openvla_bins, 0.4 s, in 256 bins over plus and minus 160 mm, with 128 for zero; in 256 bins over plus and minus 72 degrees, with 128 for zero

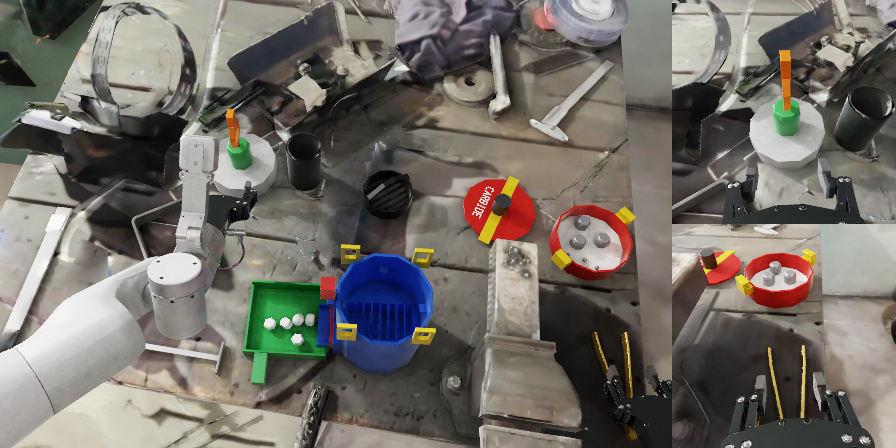R 406 211 822, 0 -60 80, 100 0 0, 45. L -165 -51 903, 5 -53 85, 100 5 -2, 58. Camera 879, 0 -46 -89

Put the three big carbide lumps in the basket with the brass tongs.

128 131 127 128 128 128 159 128 128 128 128 128 128 209
